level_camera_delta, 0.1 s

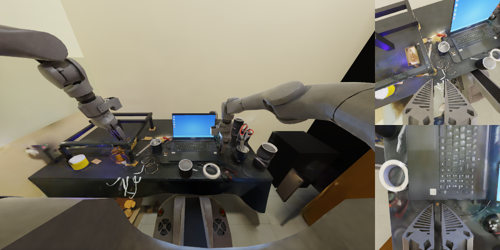R 250 573 593, 1 100 -5, 1 5 100, 21. L -349 352 455, 9 97 24, 93 0 -38, 33. Base. Camera 613, 0 51 86, 100 1 0

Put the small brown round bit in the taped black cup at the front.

R499505500 L500500500500500500501 B500500500
